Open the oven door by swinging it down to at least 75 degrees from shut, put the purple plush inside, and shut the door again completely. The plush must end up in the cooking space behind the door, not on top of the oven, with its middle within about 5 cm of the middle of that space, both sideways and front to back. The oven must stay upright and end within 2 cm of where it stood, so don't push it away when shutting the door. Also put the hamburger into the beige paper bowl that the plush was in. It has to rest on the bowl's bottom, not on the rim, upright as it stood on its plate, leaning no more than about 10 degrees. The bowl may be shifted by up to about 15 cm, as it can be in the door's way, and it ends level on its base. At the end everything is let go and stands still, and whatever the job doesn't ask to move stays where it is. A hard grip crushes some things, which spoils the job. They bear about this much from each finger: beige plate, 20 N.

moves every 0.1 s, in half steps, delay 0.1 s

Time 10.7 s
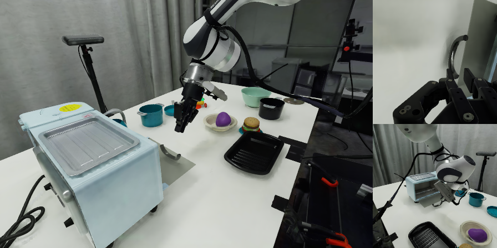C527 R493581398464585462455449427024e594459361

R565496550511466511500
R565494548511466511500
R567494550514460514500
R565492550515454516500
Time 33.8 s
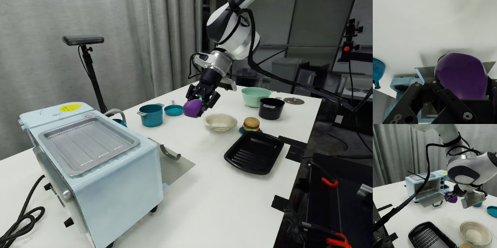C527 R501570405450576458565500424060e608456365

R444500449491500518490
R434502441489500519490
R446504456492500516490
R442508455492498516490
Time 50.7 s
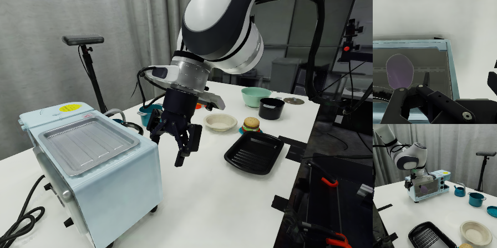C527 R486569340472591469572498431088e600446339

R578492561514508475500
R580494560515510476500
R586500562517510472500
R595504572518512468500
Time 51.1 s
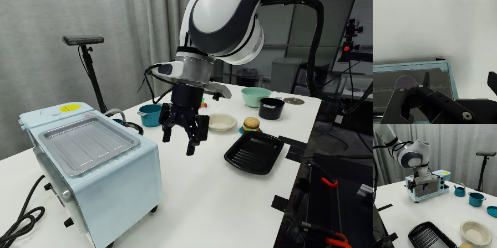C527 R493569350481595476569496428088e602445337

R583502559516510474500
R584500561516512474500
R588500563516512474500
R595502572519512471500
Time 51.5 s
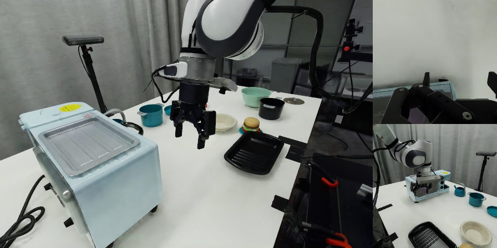C527 R501571359491598484565494424088e603444337

R583498557515510476500
R583498559515510478500
R586498560515510478500
R596500570518512475500
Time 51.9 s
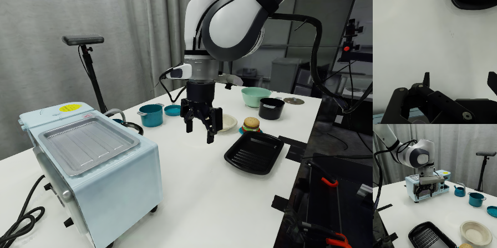C527 R509573369500600491561494421088e604444337

R583498557515510478500
R585498557511508481500
R588498561511508483500
R596500568511508483500
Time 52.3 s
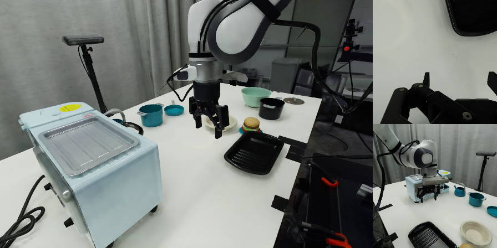C527 R517574378507600498557494418088e605444338

R586498556507506486500
R590500555507506486500
R594502557507506486500
R602504564508506484500
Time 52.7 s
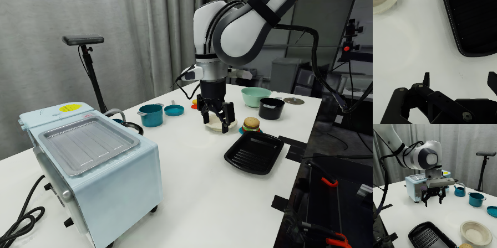C527 R524575387511599502555495417088e605444340

R592502551507506486500
R591502553507506486500
R593502554507506486500
R599504560507506486500
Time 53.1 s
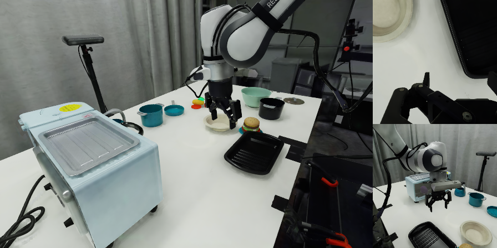C527 R532577397515599506554497416088e607444341

R587504547505506487500
R588506550507506488500
R587508552507508486500
R593510558508508484500
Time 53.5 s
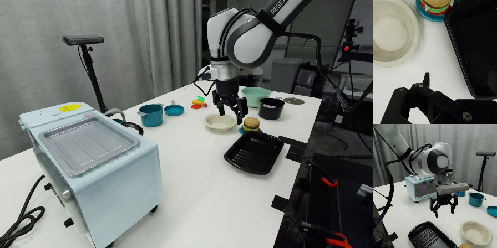C527 R541577407520598510552498414088e608444343

R581510545507508488500
R581512547504506489500
R581512552503506491500
R583512559503506493500
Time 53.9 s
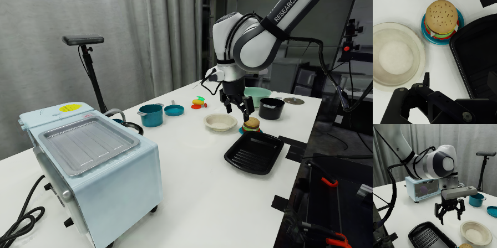C527 R550579415525596513550499413088e608445345

R571510550502506494500
R563508547502504494500
R554508539
R549506535501502496500
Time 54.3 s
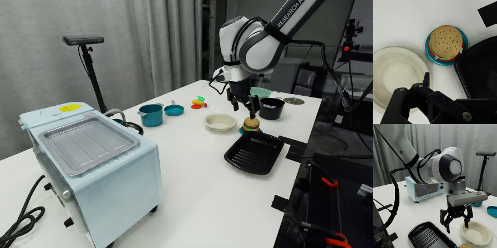C527 R558580423528595515548500412088e609446348

R544506531
R541506526
R538504523499502497500
R535504520
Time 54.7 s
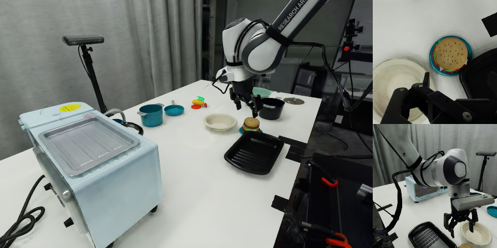C527 R562581427529594516547501412088e610446349

R534502517500500496500
R532502516
R532502516
R532502512
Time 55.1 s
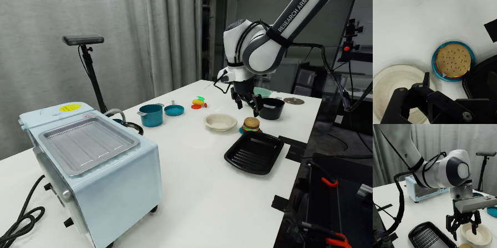C527 R563582429530594517547501412088e610447350

R529502509
R526502503
R523500502
R523500502
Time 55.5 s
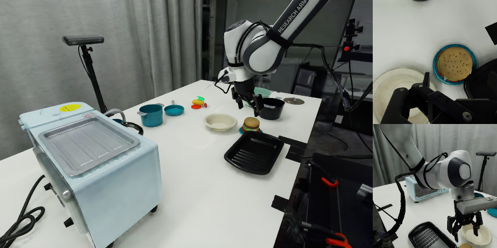C527 R564582430530594517547501411088e610447351

R523500502
R521500501
R516500497
R509500493
R503500491
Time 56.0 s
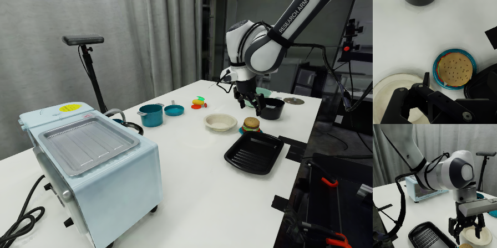C527 R567582432531594516546500411088e610447351

R500498489
R499498491
R500496494
R503496497
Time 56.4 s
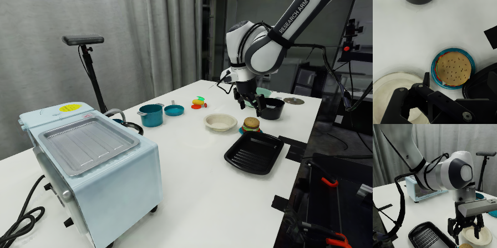C527 R567582430531594516547499412088e610447351

R503494499
R503494499
R501494498
R501496498
R501496498
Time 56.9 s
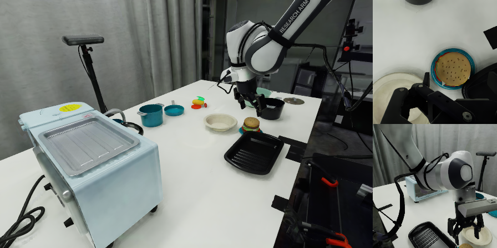C527 R567582431531594516547499412088e611447351

hold
hold
hold
hold
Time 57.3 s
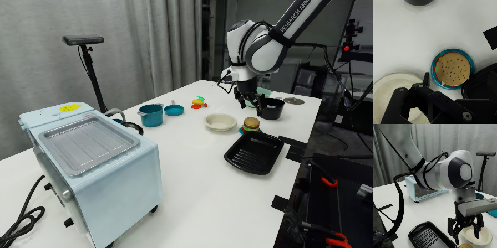C527 R567582431531594516547500412088e611447351

hold
R501508498499494504500
R502516501496486505500
R504528501495474509500
R505536504491464512500
R506540507493460514500
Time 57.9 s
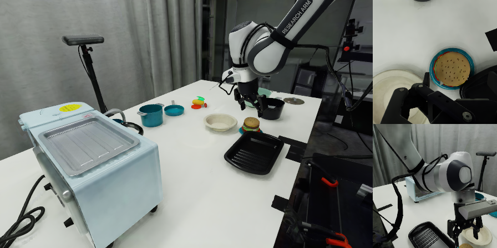C527 R568584430527595516556499417088e612447351

R506544507493456514500
R504548508494470511500
R502554507497482507500
R497552509499490504500
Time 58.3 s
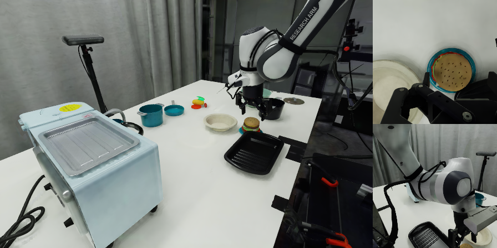C527 R569589430519597517568499427088e613447353

R495552513501494503500
R495544513
R494536515
R493528514
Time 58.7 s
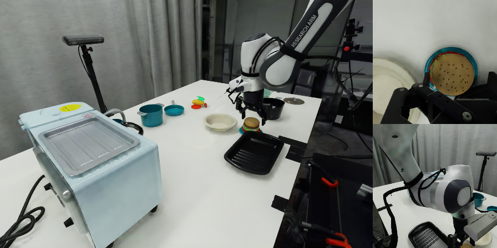C527 R570594430518597516570499429088e613448355

R490522515
R490518515
R490516515
R490516515504500501460
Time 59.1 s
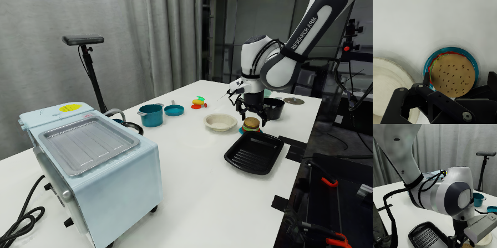C527 R570595430518597516571499429088e612449356

R490516515504502501460
R491514514502502501460
R492512510500502500460
R495508507500500500460
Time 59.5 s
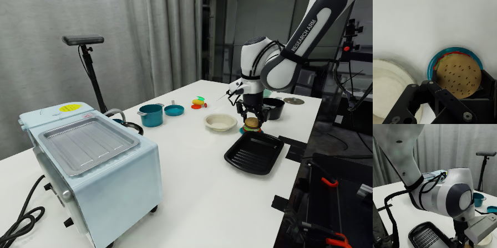C527 R569595431517597518570500429065e612449357

R497510501498500499460
R500510500498500499460
R501510498498500499460
R501510496
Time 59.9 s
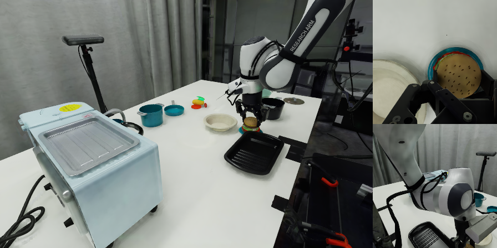C527 R569595432517597518570501429065e612449357

R501510496
R501510496
R501510496
R501484496
R501460496
R501420496
R503380493
R508390490
R512414485
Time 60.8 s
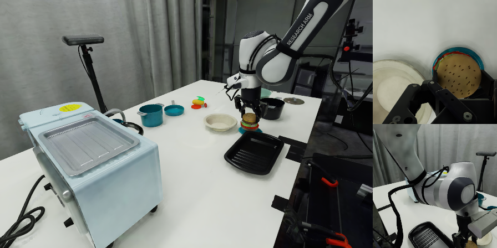C527 R567587434516597518569502428065e612448354

R518448481
R520474475494496498490
R520484475493496497490
R520484475494496498490
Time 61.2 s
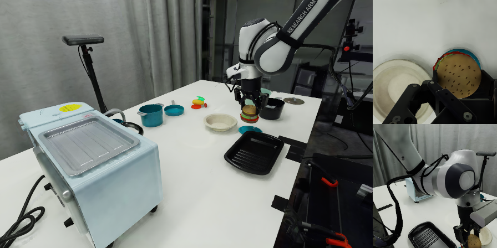C527 R567583434517597519570502428065e614445349

R516482480
R512482485
R506486489
R501492496
